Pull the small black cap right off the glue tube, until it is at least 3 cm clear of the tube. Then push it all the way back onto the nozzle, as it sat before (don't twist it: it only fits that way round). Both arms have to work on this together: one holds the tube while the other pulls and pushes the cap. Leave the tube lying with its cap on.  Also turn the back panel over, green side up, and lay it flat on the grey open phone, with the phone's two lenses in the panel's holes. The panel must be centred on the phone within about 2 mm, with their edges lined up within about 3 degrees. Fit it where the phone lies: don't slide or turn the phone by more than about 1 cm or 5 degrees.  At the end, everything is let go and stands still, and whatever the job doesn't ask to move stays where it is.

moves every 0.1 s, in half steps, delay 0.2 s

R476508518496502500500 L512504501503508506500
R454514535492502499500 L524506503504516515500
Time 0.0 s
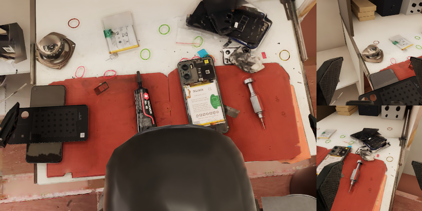C575 R573643290456526586590507543083e565647220 L434643293528525593596498472082e449652224

R437516545490502499500 L532508501506522519500
R433518547488502499500 L534508502508524521493
R433522547488502499500 L536510502508524521493
R433522545488502499500 L534510504508522521500
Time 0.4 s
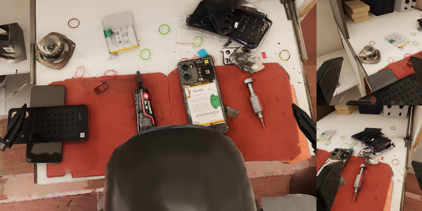C575 R564645296458530586591510541083e564649224 L439644294535525590592508462080e450653223

R433522545488502499500 L534510504506522521500e496492485
R431522547486502498500 L536510502508524521500e492490485
R431524545486502498500 L536506502508524519500
R429526541486502498500e490514559 L538504504510524517493
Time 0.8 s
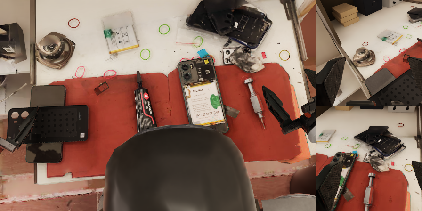C575 R553649305460535585591512539083e563653232 L444646294544527586584521450076e450653222

R427528538486502498500e482512558 L536506504508524519493
R422524534488498501500 L534508502508524521500
R419526527486500500500 L534508502508524521495e484488496
R415528519484500500500 L534508502508524523500e483486494
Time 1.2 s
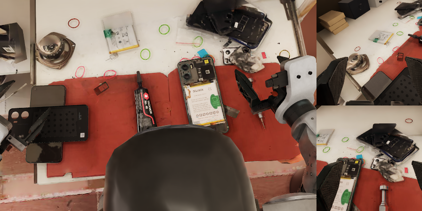C575 R543652313463541583593514534083e559656242 L450647295552528581574532441070e449652221

R418528513484500498500 L534506502508524521500
R417528501484500496500 L536504504510524517500
R416528493484502496500 L534508504508524519500
R409520486484498500500 L534510502508522521500
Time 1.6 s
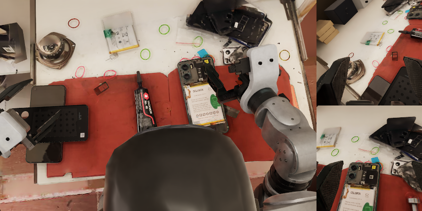C575 R531658316467549580594517529083e550658249 L456649295560531574560543433065e447650222

R406516480486496500500 L534510502508522521493e481488504
R407516472486494500500 L534508502508524521493e479486504
R432508479494494501500e467500492 L522504500507516513500e483488504
R461500488500494500500e494500497 L510500501504506504500e496498504
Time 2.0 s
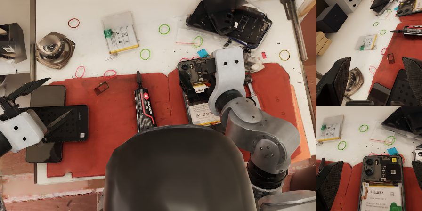C575 R518663313469558575595519524083e543658250 L462651295565537566544553428059e446650223

R480492498504494500500e510500503 Le500500500
R457496489498496504500 L510500501503508506500
R459496490e492500501 L510500501503508506500e497500508
R465492492502494504500e500500502 L508500501504506504500e497500506
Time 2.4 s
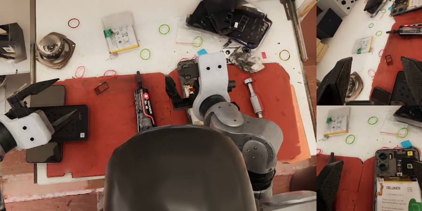C575 R515665311471561574596518523083e541658249 L463651296567537565540555427059e444649224

R480490496504494500500e517500506 Le498500500
R453498487498496504500 L512502501503508508500
R453500487498496504500e492500499 L510500501503508508500e495498508
R461496490500494504500e498500502 L508500503503506506500e497500506
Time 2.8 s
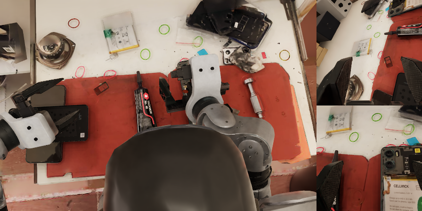C575 R512666310472562573596518522083e541658248 L465651296568538563536557426059e444649224

R482490496504494502500e511500507 L502498500e500500502
R455498485498496504500 L512500501503508508500
R455498487e492500501 L510500501503508506500e497500508
R465496490e499500506 L508500501503506506500e497500506
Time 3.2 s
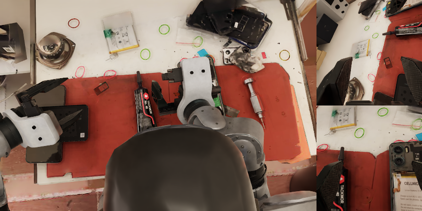C575 R508667309471563572596520521083e541658248 L466652296569540561532559426059e443649225

R484492496e515500512 Le500500502
R455494487497494506500 L510500501503508506500
R459494488498496504500 L528504503506520517492
R465492492500496504500 L542508503509530525492
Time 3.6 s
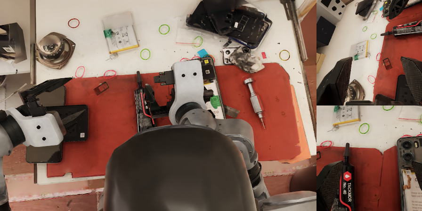C575 R505669307472565570596520519083e541658248 L468652296570541559527561425059e443649227

R484488498504496500500 L546514503511532529492
R484488500506496503500 L548516501511534529500e480486532
R484486500506494503500 L532510499508522519500e482484520
R484486500506494503500 L530508499506520517500
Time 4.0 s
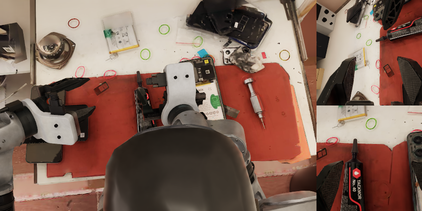C575 R503670306472567569596521519083e539658248 L475654297572550548503567426048e441648231

R488488499504496502500 L530504503506518515500
R488488501504496502500 L530504503508522517500
R488488501504496502500 L518504500505514513500
R488488501504496502500 L514504500505512511493
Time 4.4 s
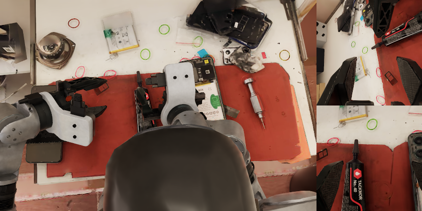C575 R502669306471566569596521520083e539658248 L480655297572555541487570429048e439646235

R488488501504496502500 L512504503505510509493
R486488498504496502500 L514500503505510509500e490488515
R486488498504496502500 L512502503503510508500e488486515
R486488500504496502500 L512500503503508508500
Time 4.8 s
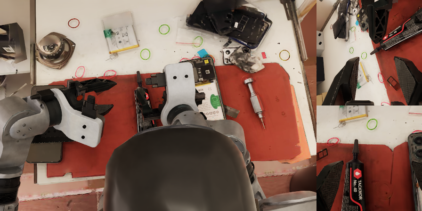C575 R502669306471566569596521520083e539658248 L483657297572559537478570432041e439646238

R488488501504496502500 L516498504505510507500
R488488501504496502500 L512500503505508507500
R486488500504496502500 L506498503504504504500
R486488498504496502500 L502498502
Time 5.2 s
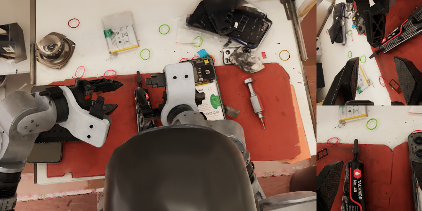C575 R502670306471567569596521520083e539658248 L485657297571561534471570435041e438644240

R486488500506496503500 L500494504
R488486501506496503500 L500494504
R488486501504496502500 L500494504
R486488498504496502500 L500494504
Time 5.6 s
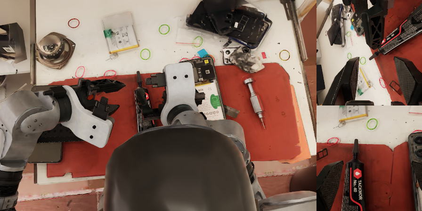C575 R502670307471566569596521520083e539658248 L486658297571562534470570435041e438644241

R486488498504496502500 L500494504
R486486498504496502500 L500492504
R488488499504496502500 L500494504
R488488499504496502500 L498496502
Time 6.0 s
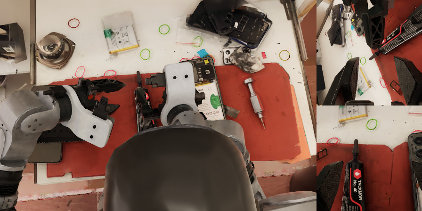C575 R502670306472566569596521519083e539658248 L486658297571562534470570435041e438644241

R486486500506496503500 L498496502
R488486501504496502500 L498496502
R488486501504496502500
R488488499504496502500
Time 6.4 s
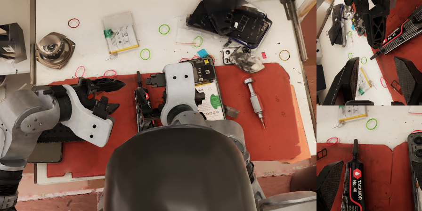C575 R502670306472566569596521519083e539658248 L486657297571562534470570435041e438644241

R486486500506496505500
R484486500506494505500
R488486501504496502500
R486488498504496502500
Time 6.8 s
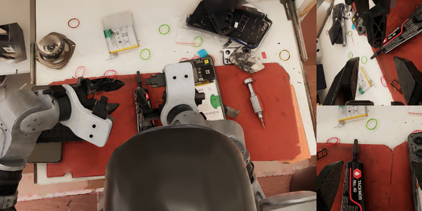C575 R502670306471566569596521520083e539658248 L485657297570562535470570435041e438644241

R488488499
R486486500504496502500
R488488501504496502500
R488488501504496502500
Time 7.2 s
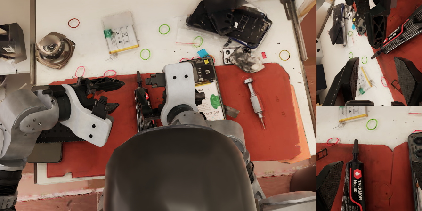C575 R502670306472566569596521519083e539658248 L485657297571562534470570435041e438644241

R486486498504494502500
R488488499504496502500
R486486498504496502500
R486486500506496505500
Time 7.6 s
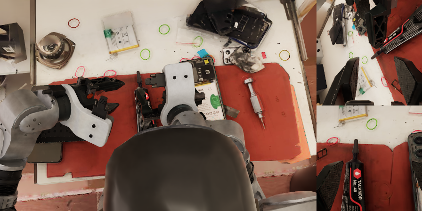C575 R502670306472567569596520520083e539658248 L485657297571562535470570435041e438644241

R486486500506496505500e503500506
R488486501506496505470e503500506 Le500500500
R471488493505498507470
R467488492505496507482e498500502 Le500500500
